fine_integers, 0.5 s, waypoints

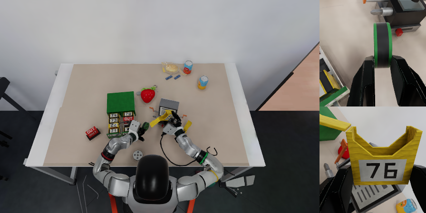R 372 -59 195, 86 51 -4, 37 -57 73, 62. L 334 81 90, 69 -46 -55, -43 -88 20, 17. Camera -108 -15 1107, 51 1 -86, 5 -100 2
37214,-5899,19464,16578,13371,20245,6177,33379,8105,9014,24341,-4252,12174,1696

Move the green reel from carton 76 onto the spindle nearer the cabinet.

39701,-5928,21708,19256,8114,21425,5794,37661,6642,7070,25339,-3086,15157,1378
